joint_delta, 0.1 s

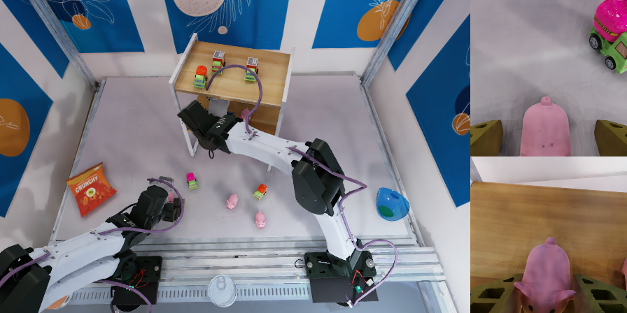R joints 51 122 105 -34 50 43, 427 26 186, 85 -15 -51, -17 -99 1, 32. L joints -35 55 6 1 -16 -18, 213 211 19, 67 -15 -73, -22 -98 0, 63. Camera -110 -11 850, 50 0 -87, -2 -100 -1

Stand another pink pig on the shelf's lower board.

R500500500501500500520 L500498500500500500495
